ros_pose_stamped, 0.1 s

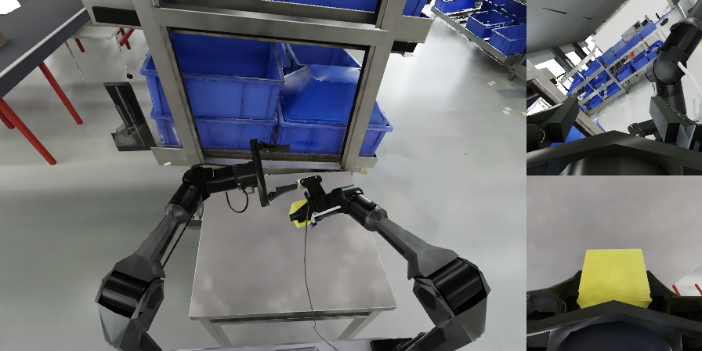R 373 -84 120, 38 35 -86, -40 90 19, 57. L 355 -24 355, 15 -99 3, -77 -14 -63, 84. Camera -83 36 814, 67 0 -74, -3 -100 -3
right_pose: {position: {x: 0.3732, y: -0.0842, z: 0.1202}, orientation: {x: -0.176, y: 0.947, z: 0.144, w: 0.228}}
right_gripper: {position: 0.0568}
left_pose: {position: {x: 0.3549, y: -0.0241, z: 0.3548}, orientation: {x: 0.348, y: -0.603, z: 0.670, w: 0.258}}
left_gripper: {position: 0.0837}

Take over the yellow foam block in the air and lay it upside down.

right_pose: {position: {x: 0.4093, y: -0.0752, z: 0.1034}, orientation: {x: -0.205, y: 0.933, z: 0.068, w: 0.289}}
right_gripper: {position: 0.0463}
left_pose: {position: {x: 0.3557, y: -0.0246, z: 0.3528}, orientation: {x: 0.351, y: -0.602, z: 0.668, w: 0.261}}
left_gripper: {position: 0.0842}
